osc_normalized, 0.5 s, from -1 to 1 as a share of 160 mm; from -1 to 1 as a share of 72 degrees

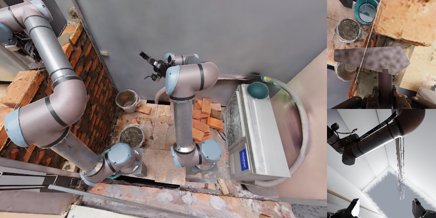R 407 84 1095, -20 55 81, -78 -59 20, 87. L 472 668 1056, 11 10 -99, -21 97 8, 23. Camera -186 2 1619, 48 0 -88, -3 -100 -2

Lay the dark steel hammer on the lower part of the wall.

[0.000, 0.000, 0.000, 0.000, 0.000, 0.000, -1.00, 0.128, -0.007, -0.061, -0.019, 0.031, -0.063, 1.00]
